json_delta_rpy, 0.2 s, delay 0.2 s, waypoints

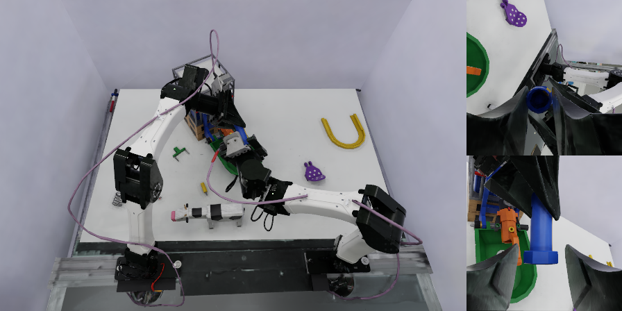R 320 -5 259, 99 15 -2, 14 -86 48, 56. L 370 9 277, 1 -92 -40, -28 -39 88, 27. Camera -169 60 981, 52 -3 -86, -3 -100 2

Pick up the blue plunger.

{"right": {"position": {"x": -15.2, "y": -5.6, "z": -0.7}, "rotation": {"roll": -0.4, "pitch": 0.5, "yaw": -0.1}, "grip": 0.61}, "left": {"position": {"x": -0.4, "y": 1.1, "z": 4.0}, "rotation": {"roll": -0.1, "pitch": -0.4, "yaw": 1.1}, "grip": 0.00}}
